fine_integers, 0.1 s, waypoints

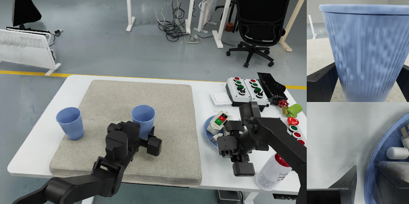R 443 -216 -23, 30 9 -95, 95 8 31, 23. L 463 110 63, 95 -29 -12, -29 -96 1, 64. Camera -1 38 605, 74 6 -67, 9 -100 2
44274,-21649,-2273,19803,21838,4142,2286,46277,10987,6308,21875,-3210,19403,6381

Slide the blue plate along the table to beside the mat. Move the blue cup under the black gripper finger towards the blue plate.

44042,-21728,-1275,19845,21722,4135,1800,42130,3202,6344,20763,-5045,18401,2289
